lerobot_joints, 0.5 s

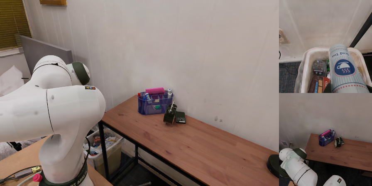R joints 61 86 -19 -71 -34 162 146, 480 485 -230, 48 -7 -87, -13 -99 1, 54. Camera -136 -374 616, 69 54 -48, 62 -79 0
{"j1.pos": 61.3, "j2.pos": 86.1, "j3.pos": -18.6, "j4.pos": -70.6, "j5.pos": -34.0, "j6.pos": 161.8, "j7.pos": 145.5, "grip.pos": 62}

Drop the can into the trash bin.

{"j1.pos": 61.7, "j2.pos": 86.5, "j3.pos": -19.3, "j4.pos": -70.4, "j5.pos": -34.0, "j6.pos": 162.3, "j7.pos": 146.2, "grip.pos": 52}
